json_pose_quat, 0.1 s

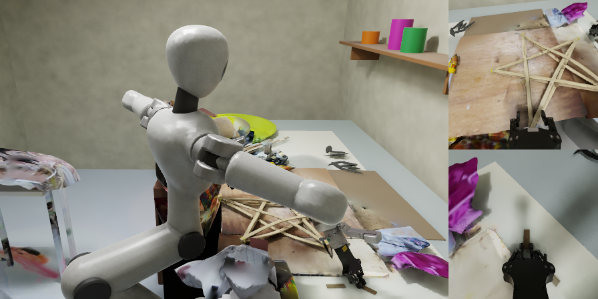R 416 -434 4, 20 -58 -79, -95 -33 -1, 16. L 320 220 110, 43 -31 -85, -57 -82 1, 59. Camera -434 -1036 818, 46 82 -35, 87 -49 0
{"right": {"position": [0.416, -0.434, 0.004], "rotation": [0.187, 0.769, -0.549, 0.267], "gripper": 0.016}, "left": {"position": [0.320, 0.220, 0.110], "rotation": [0.086, 0.917, -0.288, 0.263], "gripper": 0.059}}

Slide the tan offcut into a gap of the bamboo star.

{"right": {"position": [0.413, -0.432, 0.009], "rotation": [0.188, 0.775, -0.542, 0.264], "gripper": 0.010}, "left": {"rotation": [0.085, 0.917, -0.287, 0.264], "gripper": 0.060}}
